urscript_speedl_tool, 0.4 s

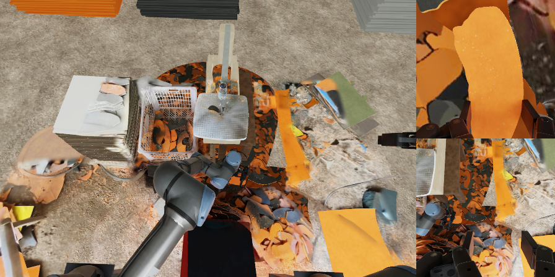R 438 480 242, 1 89 46, 100 2 -5, 55. L 125 1349 431, 0 100 0, -37 0 -93, 57. Camera 897, 0 89 46, 100 0 0

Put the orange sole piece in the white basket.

speedl(in_tool([0.000, 0.000, 0.000, 0.00, 0.00, 0.00]), a=5) # right
rq_move(166) # right
speedl(in_tool([-0.001, 0.003, -0.008, 0.01, 0.00, 0.00]), a=5) # left
rq_move(115) # left
